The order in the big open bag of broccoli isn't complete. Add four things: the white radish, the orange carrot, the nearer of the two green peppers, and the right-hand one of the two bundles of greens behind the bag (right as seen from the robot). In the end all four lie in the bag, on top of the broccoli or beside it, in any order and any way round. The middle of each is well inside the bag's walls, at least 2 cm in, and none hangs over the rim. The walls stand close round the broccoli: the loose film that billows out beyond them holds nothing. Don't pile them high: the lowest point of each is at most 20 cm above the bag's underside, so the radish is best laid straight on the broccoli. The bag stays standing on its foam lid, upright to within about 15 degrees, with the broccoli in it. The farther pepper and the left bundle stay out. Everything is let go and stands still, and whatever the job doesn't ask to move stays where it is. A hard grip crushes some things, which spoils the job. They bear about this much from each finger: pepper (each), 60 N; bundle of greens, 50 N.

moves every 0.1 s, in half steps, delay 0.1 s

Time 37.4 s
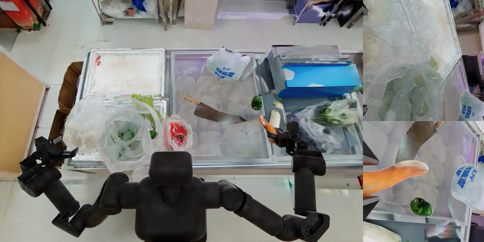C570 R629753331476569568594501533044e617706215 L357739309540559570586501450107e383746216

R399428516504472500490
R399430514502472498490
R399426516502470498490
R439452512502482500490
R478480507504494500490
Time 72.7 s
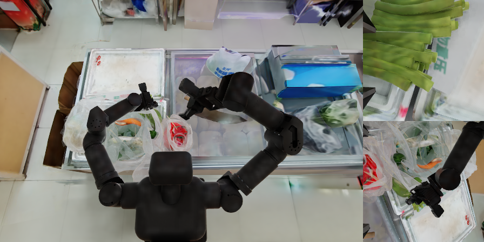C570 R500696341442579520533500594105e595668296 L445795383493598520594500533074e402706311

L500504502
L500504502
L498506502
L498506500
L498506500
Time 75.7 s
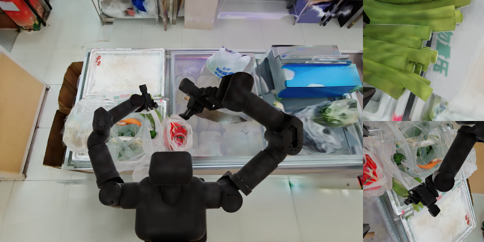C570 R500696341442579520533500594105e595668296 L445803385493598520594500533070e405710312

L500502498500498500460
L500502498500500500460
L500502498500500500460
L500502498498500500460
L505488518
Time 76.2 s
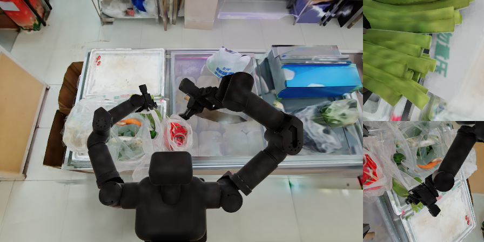C570 R500696341442579520533500594105e595668296 L444802385493598520594500534061e406710312

L508474536
L511436547
L511406549
L508384540
L505380522
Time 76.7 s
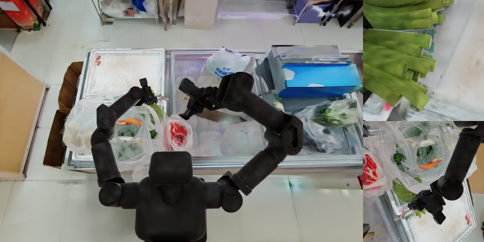C570 R500696341442579520533500594105e595668296 L446791391492598517594501534061e411706315

L503378512
L499378512
L499378512e480464493
L499378510e484466493
L502382508504498496490
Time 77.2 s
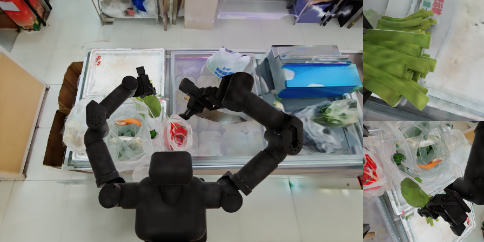C570 R500696341442579520533500594105e595668296 L446767392491598518594502533061e407696314

L502380508
L501420510
L499464510
L500492504
L500494502
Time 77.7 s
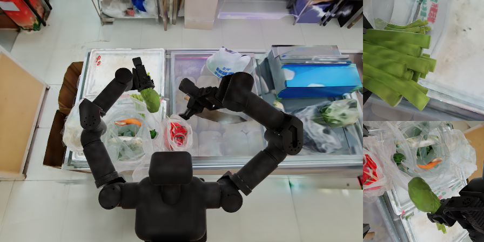C570 R500696341442579520533500594105e595668296 L446747393493598519594500534060e406689314

L500494502
L500494502
L500494502
L500494502
L500496502
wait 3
L500498502502500500490e498498500
L498496508506502502490e496494498
L495492514510504503490e494490496
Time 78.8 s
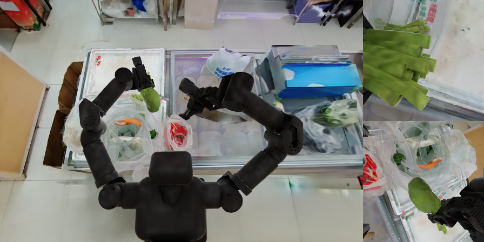C570 R500696341442579520533500594105e595668296 L446747393493598520594500534060e406689313

L487488523516504505490e490484495
L486482529520506505490e487478491
L484476533524510507490e485474489
L482470539528512506490e483470487
L480464541531516508490e479466485
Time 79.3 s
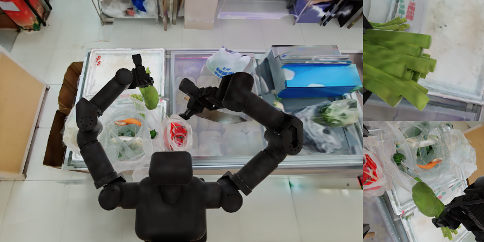C570 R500696341442579520533500594105e595668296 L445742401491592538596498527060e404683312

L480458539533520508490e479464481
L482454537533524508490e475460477
L484450533533528510490e474460475
L488448527533532512490e474458472
L493450518531536510490e472458468
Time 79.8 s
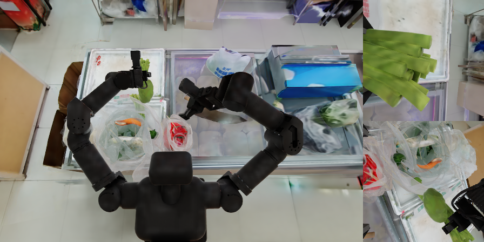C570 R500696341442579520533500594105e595668296 L442732411497577564600500504060e398675307

L496454506527540510490e470458466
L500460494525544513490e470460462
L505468478521548513490e470462460
L506478462513550513490e469464456
L507486449509550515490e469468456
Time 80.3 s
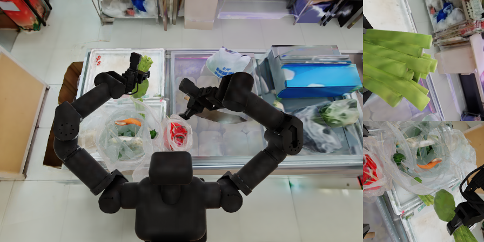C570 R500696341442579520533500594105e595668296 L444723410518563576594511469060e392666299

L508496435505552516490e469470454
L509508419499552514490e469474452
L502518408495552514490e471476452
L500524398493552514490e471480452
L495532390489550515490e473484454
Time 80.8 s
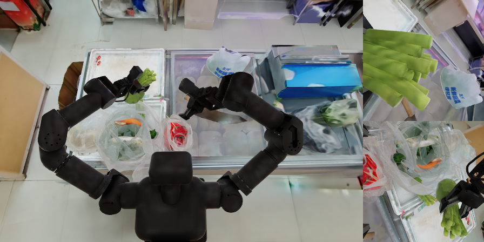C570 R500696341442579520533500594105e595668296 L448725392544566561566523428060e385659288

L491534384485548515490e475488455
L487536383483544515490e475490457
L483534385483542515490e478494459
L481532387483540513490e480496461
L480528395483536511490e482498465
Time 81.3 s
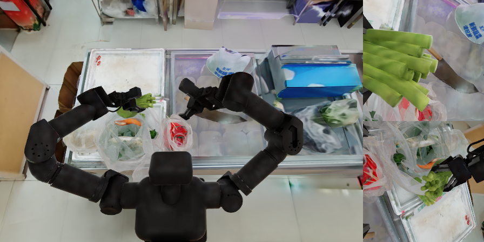C570 R500696341442579520533500594105e595668296 L446735359553581525521516404060e379656277

L478526403483530511490e484500469
L479522415485526511490e486502473
L482518427487524509490e487502479
L484514441488518507490e491502483
L489510457492512504490e493502486
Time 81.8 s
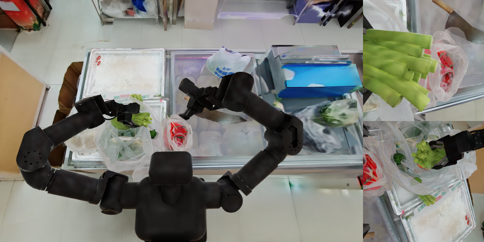C570 R500696341442579520533500594105e595668296 L441741337548588500495503400060e375655270

L494506474496508502490e496502492
L497502488e496502496
L498502496
hold
L500502496
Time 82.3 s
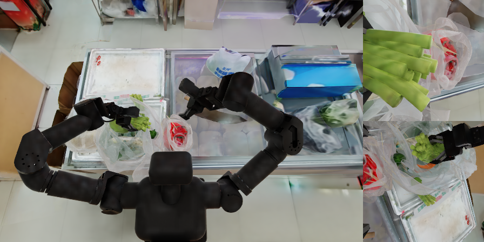C570 R500696341442579520533500594105e595668296 L440742333546588496490501400060e375656268

L500502496
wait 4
L500514500
L500524500
L500532498
L500528498
L500528498
L500530500
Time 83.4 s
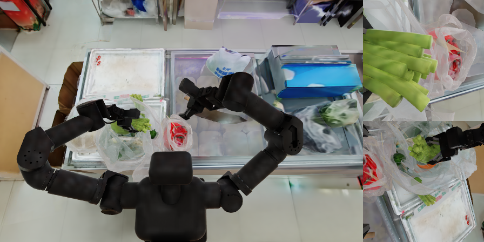C570 R500696341442579520533500594105e595668296 L440747333547588496490500400060e374658270

L500532500
L500526500
L500526500
L500528500
L500532500
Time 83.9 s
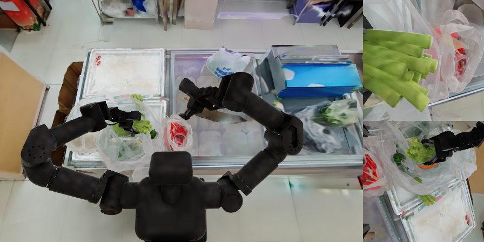C570 R500696341442579520533500594105e595668296 L440753333547588496490500400060e374660273

L500526500
L500520500
L500516502
L500510502500500500524
L500504502500500500524
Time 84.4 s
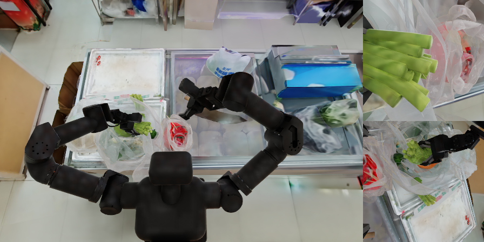C570 R500696341442579520533500594105e595668296 L439760332547588495490500400061e374662276

L502500502500500500521
L500500502500500500506
hold
hold
hold
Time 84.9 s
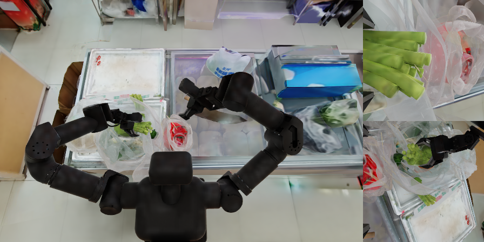C570 R500696341442579520533500594105e595668296 L440760333547588495490500400083e374662275

L496478498
L490454499
L478422503
L468402504502498502500
L452400507504498508508
L438406506505500512508
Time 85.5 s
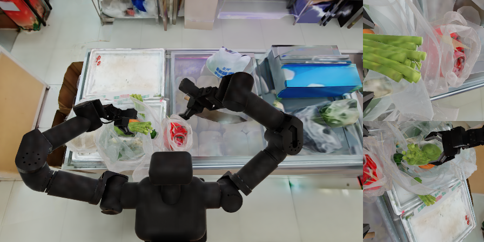C570 R500696341442579520533500594105e595668296 L434744332545589494490498401084e373658267

L426414506505498514513
L422418507507498514509
L420422507507498516514
L420422505505498516509
L452452505503498510506
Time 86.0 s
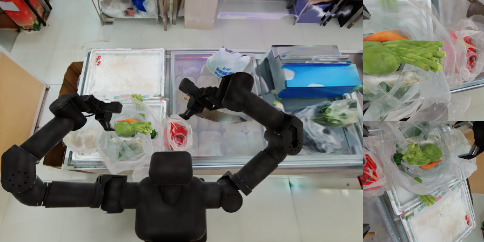C570 R500696341442579520533500594105e595668296 L416724332533594495490499401103e372653255

L484482505
hold
hold
hold
hold
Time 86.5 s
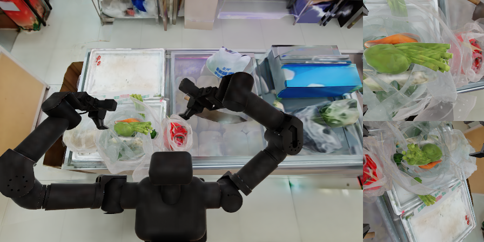C570 R500696341442579520533500594105e595668296 L412720333531595497490500400106e373651253

hold
hold
hold
hold
hold
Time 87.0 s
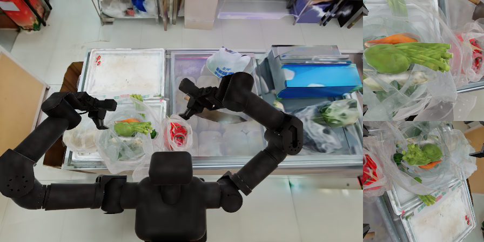C570 R500696341442579520533500594105e595668296 L412720332531595497490500400106e373651253

hold
hold
hold
hold
